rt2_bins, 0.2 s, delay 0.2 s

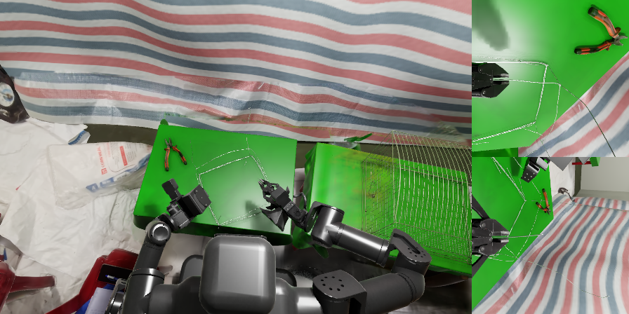R 435 -98 215, 74 58 -34, 67 -71 24, 2. L 438 151 81, 68 -29 -68, 25 -77 58, 4. Camera 15 4 1340, 43 0 -90, 2 -100 1

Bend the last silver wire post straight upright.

0 123 115 129 155 116 125 255 128 128 128 128 128 128 255
